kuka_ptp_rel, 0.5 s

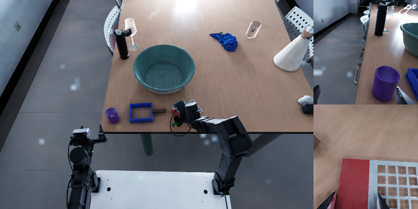R joints 21 104 45 13 -8 -10, 384 -129 12, 57 37 -74, 56 -83 1, 46. L joints 3 1 0 -3 -1 -2, 240 318 149, 99 7 -9, 7 -100 4, 87. Camera -127 -28 980, 52 3 -85, 2 -100 -2

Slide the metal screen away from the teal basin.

R: PTP_REL {A1 -0.10, A2 -3.91, A3 1.70, A4 -5.54, A5 -0.52, A6 0.10}
R: GRIP(28.2)
